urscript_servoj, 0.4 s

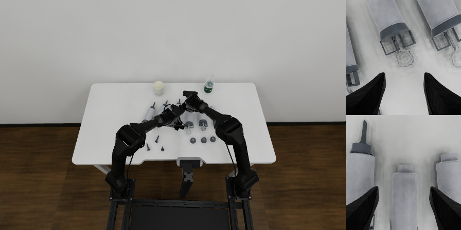R joints 35 130 -101 -17 52 46, 450 -70 76, 32 -4 -95, -9 -100 1, 62. L joints -39 114 -77 10 39 -16, 347 30 77, 27 -13 -95, -52 -86 -3, 49. Camera -164 45 1079, 50 -1 -87, -1 -100 0
servoj([0.6039, 2.2616, -1.7656, -0.2981, 0.9149, 0.8100]) # right
rq_move(90) # right
servoj([-0.6812, 1.9972, -1.3369, 0.1708, 0.6773, -0.2827]) # left
rq_move(125) # left

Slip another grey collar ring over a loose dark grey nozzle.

rq_move(87) # right
servoj([-0.8255, 2.0080, -1.3442, 0.2190, 0.6339, -0.4034]) # left
rq_move(129) # left
